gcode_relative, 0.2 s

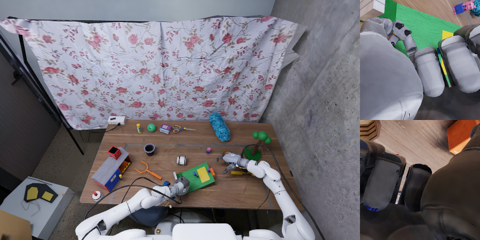R 518 -227 94, -6 25 -97, -96 -27 -1, 78, tips -68 -125 231, -66 -216 231, -26 -142 131, -7 -150 124, 12 -154 121. L 435 58 61, 84 12 -52, 13 -99 -2, 19, tips -51 151 225, -52 180 226, -20 146 129, -1 149 124, 18 153 119. Camera -65 66 1251, 66 -1 -75, 0 -100 0

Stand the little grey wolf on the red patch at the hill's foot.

T1 G91 G1 X0.0 Y0.0 Z0.0 A0.0 B0.0 C0.0 S80.4
T2 G91 G1 X0.1 Y-0.3 Z-5.3 A0.0 B0.0 C0.0 S0.0
